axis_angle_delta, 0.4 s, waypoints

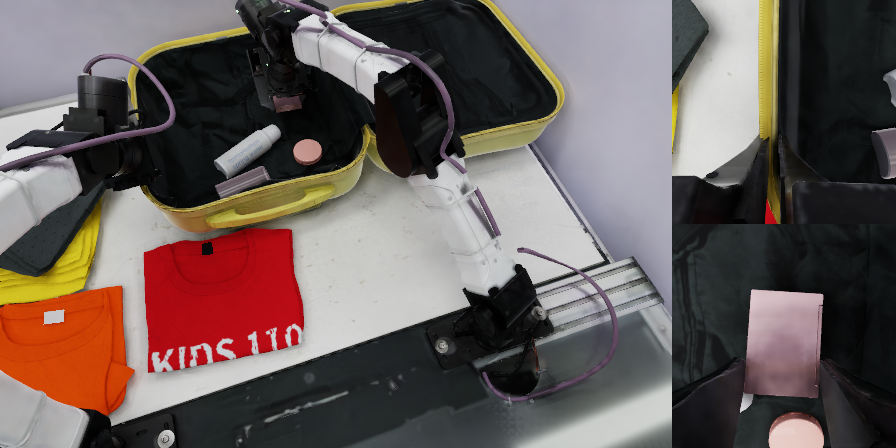R 534 -110 80, 54 -3 -84, -4 -100 1, 52. L 402 172 118, 66 1 -75, 1 -100 -1, 9. Camera -117 -8 719, 47 -15 -87, -31 -95 -1

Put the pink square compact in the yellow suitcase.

right position: 4.0 0.3 -1.3; rotation: -0.01 -0.86 0.52 6.4; gripper: 3.2
left position: 0.0 -0.3 0.0; rotation: -0.56 0.03 -0.83 0.7; gripper: 0.0
